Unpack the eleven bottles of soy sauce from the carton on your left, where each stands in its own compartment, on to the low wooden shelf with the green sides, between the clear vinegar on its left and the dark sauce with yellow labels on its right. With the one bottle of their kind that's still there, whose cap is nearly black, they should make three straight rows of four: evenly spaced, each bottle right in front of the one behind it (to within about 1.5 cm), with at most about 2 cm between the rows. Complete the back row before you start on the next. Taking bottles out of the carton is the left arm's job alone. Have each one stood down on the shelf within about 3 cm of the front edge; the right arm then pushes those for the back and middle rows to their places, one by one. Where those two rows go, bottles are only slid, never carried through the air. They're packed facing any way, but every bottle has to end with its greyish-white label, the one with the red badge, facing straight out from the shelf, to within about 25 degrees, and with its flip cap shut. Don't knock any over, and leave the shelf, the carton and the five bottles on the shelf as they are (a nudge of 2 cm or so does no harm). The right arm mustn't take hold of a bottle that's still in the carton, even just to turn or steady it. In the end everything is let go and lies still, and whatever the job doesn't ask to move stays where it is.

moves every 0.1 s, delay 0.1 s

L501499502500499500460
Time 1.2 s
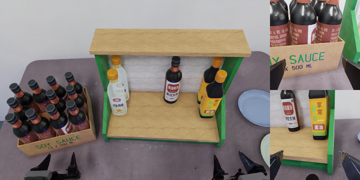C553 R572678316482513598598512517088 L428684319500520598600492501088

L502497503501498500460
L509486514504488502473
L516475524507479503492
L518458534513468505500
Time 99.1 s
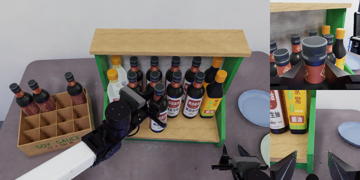C553 R580683325503526596600500497047 L523637350574508567568500426028

L567509504500518501490
L564510504500516501490
L549512504500512502490
L536514503499509502490
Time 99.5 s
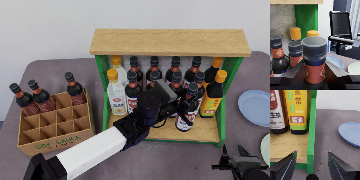C553 R580683325502527596600500498047 L545639351585507553553500415028

L520516502499505503490
L509516503500502502490
L503514502
L502512501
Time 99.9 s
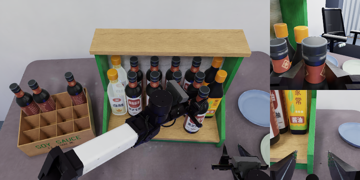C553 R580683325502526596600500498047 L553644352587509548548500412028

L501512500
L501513500
L501511500
L501508500
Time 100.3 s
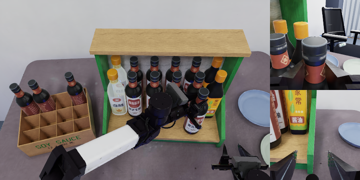C553 R580683325502526596600500498047 L553647352587509548548500412028

L500505500
L500504500
L501504500
L501504500
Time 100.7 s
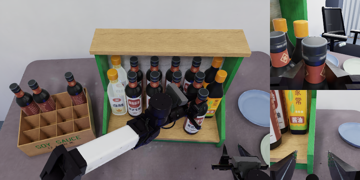C553 R580683325502526596600500498047 L553648352588509547548501412028

L501503499
hold
hold
L500501500499500501519
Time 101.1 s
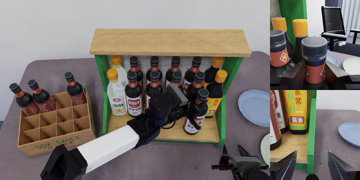C553 R580683325502526596600500498047 L553648352588509547547501412028

L500501500499500501519
L499505499498500502514
L499539500491500509500
L488548494490500510500
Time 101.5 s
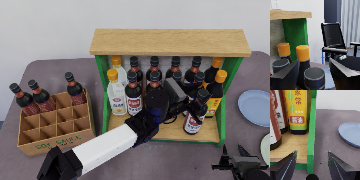C553 R580683325502526596600500498047 L552639351588498547547503412046

L474532487493500505500
L453518483497496500500
L439515482498492498500
L430520491496484500500
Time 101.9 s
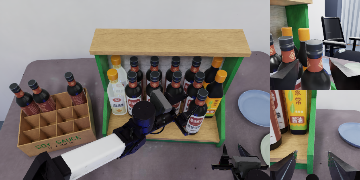C553 R580683325502526596600500498047 L539643345587498549549502413046

L426523501495478502500
L423527510494473503500
L422530513493470504500
L421530516493467503500
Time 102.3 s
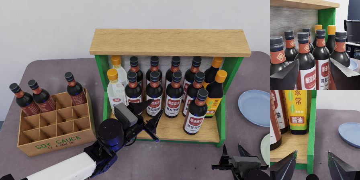C553 R580683325502526596600500498047 L507646346567494574574501433046

L421530518493464503500
L421531520492463503500
L420531520492463503500
L421531523492463503500
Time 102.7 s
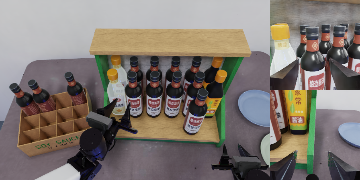C553 R580683325502526596600500498047 L478651354528494596596499472046

L422531525493463502500
L424532528493464502500
L425532529493465502500
L437528526493472501500
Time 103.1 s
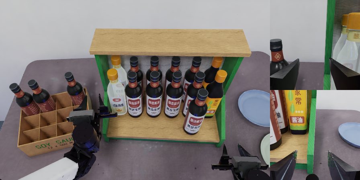C553 R580683325502526596600500498047 L450656366482495598598497518046

L446526522493477501500
L468522513493487501500
L484520506492493502500
L495517501492497502500
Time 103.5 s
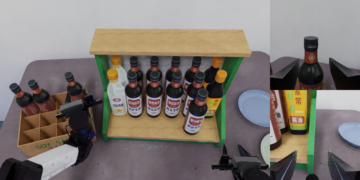C553 R580683325502526596600500498047 L436659372463495593593496537046

L497518500492498502500
L497518500492498502500
L497518500492499502500
L497518499492499502500
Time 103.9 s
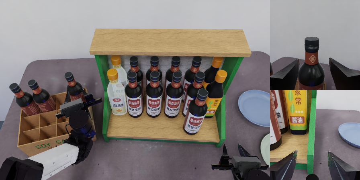C553 R580683325502526596600500498047 L436659373462494592593496537046

L497518499492499502500
L499516499493499502500
L499511500495499501500
L499506500497499500500
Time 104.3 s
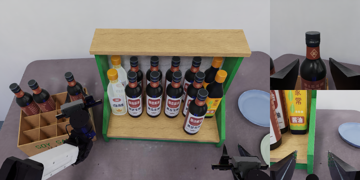C553 R580683325502526596600500498047 L435663372462499592592500538046

L500503500
hold
hold
hold
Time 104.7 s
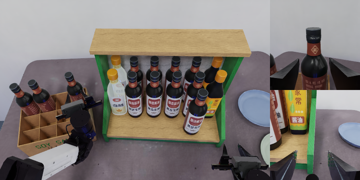C553 R580683325502526596600500498047 L435663372461500592592500539046

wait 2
L499500503500499500500
L498500506500498500500
L494500518500492500500
L489499529500486500500
L485501531499484501500
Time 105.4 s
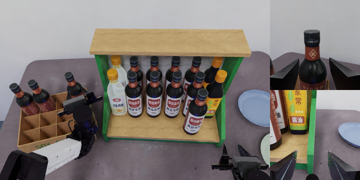C553 R580683325502526596600500498047 L434663380453500588588499547046

L483502528499485501500
L484502521498488501500
L486502515498490501500
L491501507499494500463
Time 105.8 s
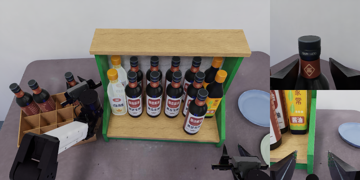C553 R580683325502526596600500498047 L429663389439500579579499561046

L496503502499498501463
L500502501499501501477
L501502502499501501482
L501502502499501501482
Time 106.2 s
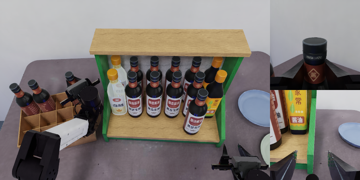C553 R580683325502526596600500498047 L428663389436500577577500564028

L501502502499501501482
L501502502499503500490
L501502502499506500490
L502502502499515500490
L503502502499523500490
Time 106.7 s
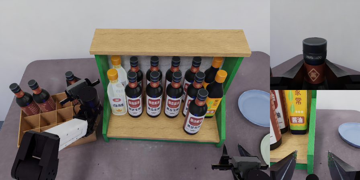C553 R580683325502526596600500498047 L428663390443500582582500557028

L505502502499529500490
L506502502499531500490
L507502502499532500490
L507502500499531500490
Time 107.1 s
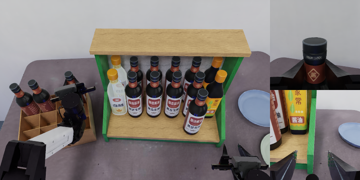C553 R580683325502526596600500498047 L428663390478500597597499522028

L507502499500531500490
L506502499500531501490
L505502498499531501490
L504502498499530501490
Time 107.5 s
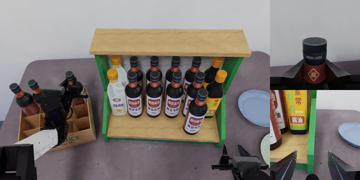C553 R580683325502526596600500498047 L431663390520500598598499480028

L503502498499524500490
L503502498499519500490
L502502499499510500519
L500502499500503500519
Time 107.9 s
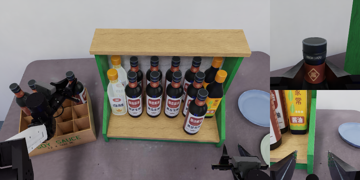C553 R580683325502526596600500498047 L431663390544500590590499456032

L499501500500500500514
L498498500
L498497500501498500500
L498497501501496500500
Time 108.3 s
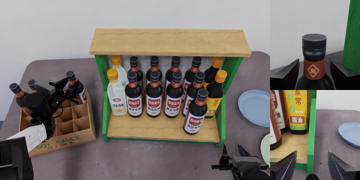C553 R580683325502526596600500498047 L431664390545501589589498455046

L497497501501487500500
L497496501501479500500
L496495501501472500500
L494496501501469501500
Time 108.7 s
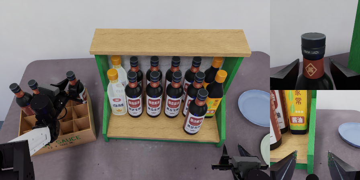C553 R580683325502526596600500498047 L432664390525501597597498475046

L491497501501468501500
L490497499501468500500
L490496498501468500500
L490496498501468500500
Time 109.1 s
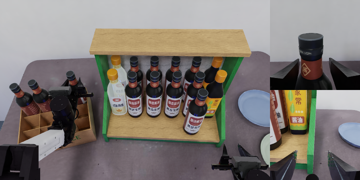C553 R580683325502526596600500498047 L431664390486501599599500514046

L491498498500474500500
L492500497500480500500
L494500498500488500463
L497500499500494500463
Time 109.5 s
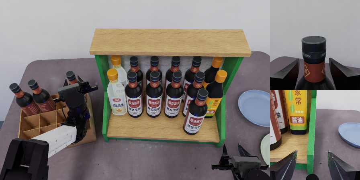C553 R580683325502526596600500498047 L429664390462501592592500538032

L498499499500498500478
L498499499500498500482
L498499499500498500482
L498499499500498500482
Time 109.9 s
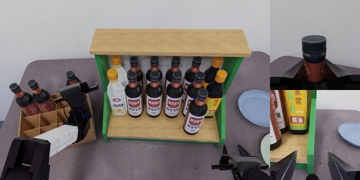C553 R580683325502526596600500498047 L429663390461501592592501539028

L498495499501499500490
L498492499502499499490
L498477499504499499490
L498461499506499499490
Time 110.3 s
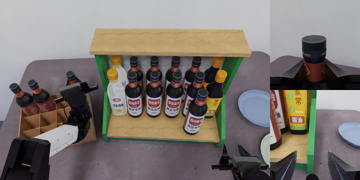C553 R580683325502526596600500498047 L429664390461502592592501539028

L498443499506499499490
L498426498509499499490
L498411498512499498490
L498404498514499498490
